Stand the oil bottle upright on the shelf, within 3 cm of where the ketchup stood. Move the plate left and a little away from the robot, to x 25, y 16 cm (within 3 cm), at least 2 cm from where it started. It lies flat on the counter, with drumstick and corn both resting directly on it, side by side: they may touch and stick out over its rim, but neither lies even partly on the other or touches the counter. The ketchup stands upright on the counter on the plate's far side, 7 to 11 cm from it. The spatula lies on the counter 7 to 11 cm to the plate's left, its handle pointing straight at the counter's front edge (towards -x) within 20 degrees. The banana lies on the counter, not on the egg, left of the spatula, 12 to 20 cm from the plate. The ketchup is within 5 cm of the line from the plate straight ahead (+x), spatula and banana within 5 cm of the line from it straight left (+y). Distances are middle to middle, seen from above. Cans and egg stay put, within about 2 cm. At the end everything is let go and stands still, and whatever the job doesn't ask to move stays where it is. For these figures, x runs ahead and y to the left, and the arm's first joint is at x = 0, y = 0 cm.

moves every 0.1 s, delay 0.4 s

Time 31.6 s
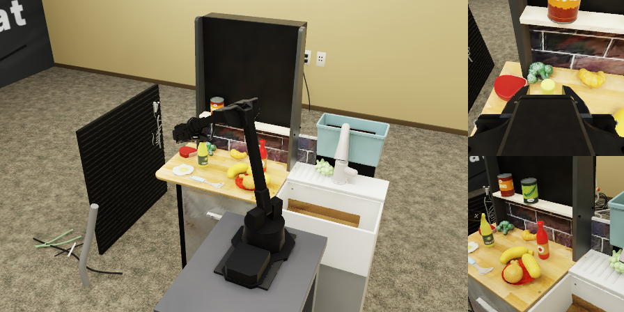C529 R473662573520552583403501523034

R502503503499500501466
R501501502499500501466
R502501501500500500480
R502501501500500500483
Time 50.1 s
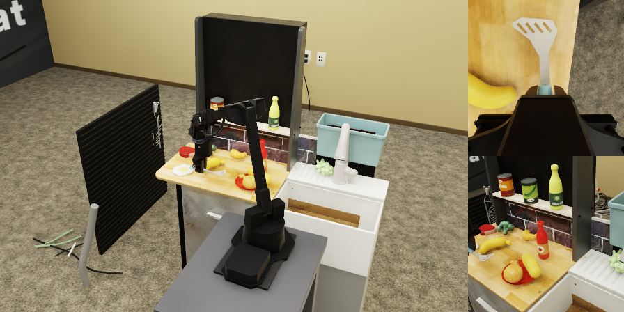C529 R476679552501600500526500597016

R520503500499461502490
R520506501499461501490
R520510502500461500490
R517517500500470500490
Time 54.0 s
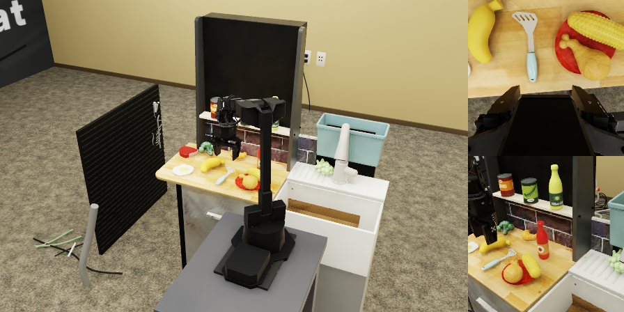C529 R496664548500600499411501546054

hold
hold
hold
hold
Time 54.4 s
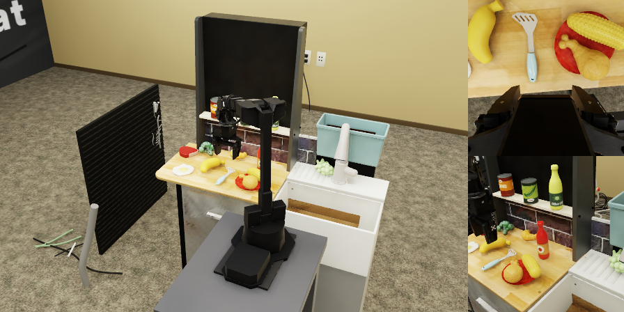C529 R496663548500600499411501546054

hold
hold
hold
hold
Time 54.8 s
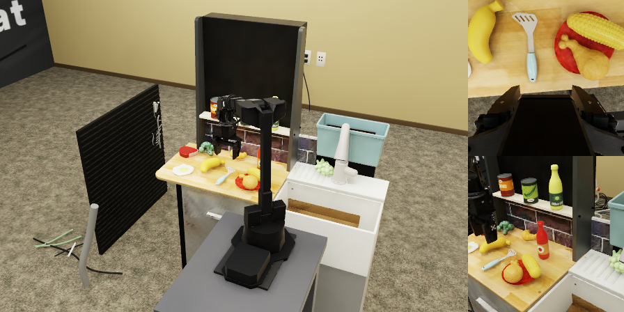C529 R496663548500600499411501546054

hold
hold
hold
hold
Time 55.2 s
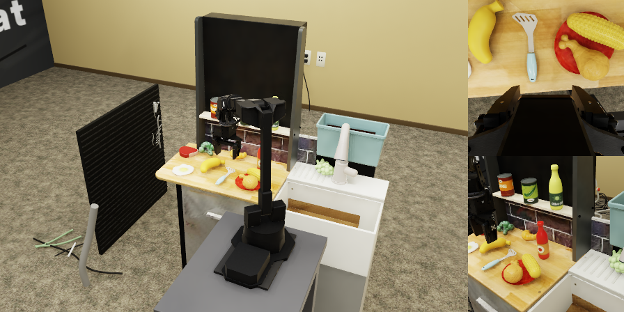C529 R496663548500600499411501546054

done
